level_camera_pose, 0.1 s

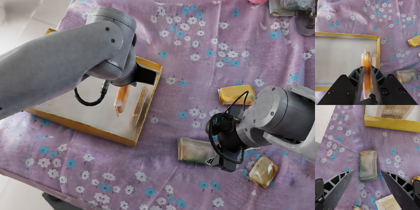R 157 800 232, -36 93 4, 18 3 98, 65. L -40 725 359, 7 97 24, 96 -1 -27, 13. Camera 859, 4 92 39, 100 -4 0
R539700308464593504518503598065 L490681340507597524596499473013

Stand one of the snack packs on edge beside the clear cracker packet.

R539702308465594504517502599066 L489681340504597524596503472009
